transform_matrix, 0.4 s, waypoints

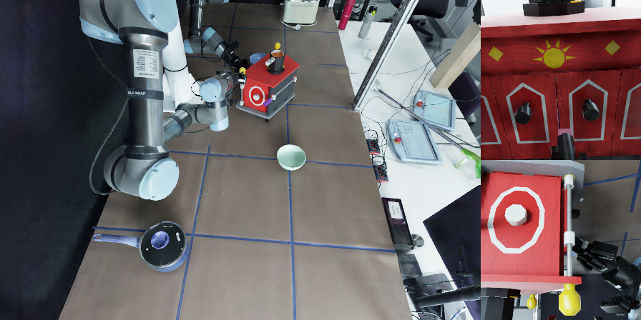R 328 -146 294, 26 88 -39, -96 28 0, 39. L 369 53 130, 74 -50 -45, -59 -81 -6, 21. Camera 404 -1125 1024, -3 57 -82, 100 7 1
right matrix: -0.110 -0.960 0.259 0.328 -0.378 0.281 0.882 -0.146 -0.919 -0.001 -0.393 0.294; gripper: 0.039
left matrix: 0.333 -0.588 0.737 0.369 -0.313 -0.807 -0.501 0.053 0.889 -0.064 -0.453 0.130; gripper: 0.021

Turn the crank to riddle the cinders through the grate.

right matrix: -0.110 -0.960 0.259 0.328 -0.377 0.281 0.882 -0.146 -0.920 -0.001 -0.393 0.294
left matrix: 0.257 -0.575 0.777 0.351 -0.418 -0.791 -0.447 0.031 0.871 -0.210 -0.444 0.118
